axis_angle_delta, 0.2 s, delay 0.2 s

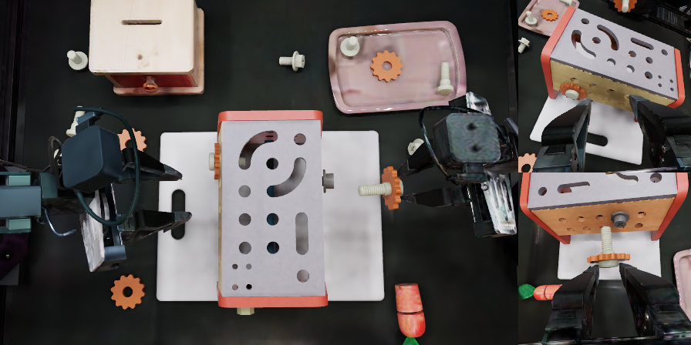R 47 -169 176, -16 63 -76, 99 8 -15, 24. L 34 107 188, 8 -82 -57, -92 -28 26, 43. Camera 1 4 698, 12 1 -99, 0 -100 -1

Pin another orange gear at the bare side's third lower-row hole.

right position: 1.4 -0.6 -4.4; rotation: -0.17 0.98 0.13 16.1; gripper: 0.0
left position: 2.0 4.1 -4.2; rotation: 0.67 0.37 0.65 14.9; gripper: 4.3
